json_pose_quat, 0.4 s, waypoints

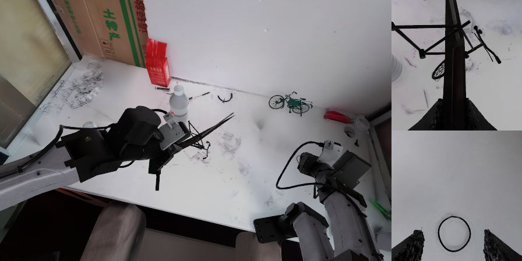R 197 -553 57, 64 -36 -68, -48 -88 0, 53. L 251 -75 172, 26 -67 -70, -93 -36 0, 20. Camera 23 -58 678, 47 -14 -87, -15 -99 7
{"right": {"position": [0.197, -0.553, 0.057], "rotation": [0.103, 0.887, -0.228, 0.389], "gripper": 0.053}, "left": {"position": [0.251, -0.075, 0.172], "rotation": [0.221, 0.761, -0.519, 0.320], "gripper": 0.020}}

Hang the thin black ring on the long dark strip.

{"right": {"position": [0.205, -0.560, 0.008], "rotation": [0.101, 0.887, -0.238, 0.381]}, "left": {"rotation": [0.222, 0.761, -0.519, 0.321], "gripper": 0.000}}
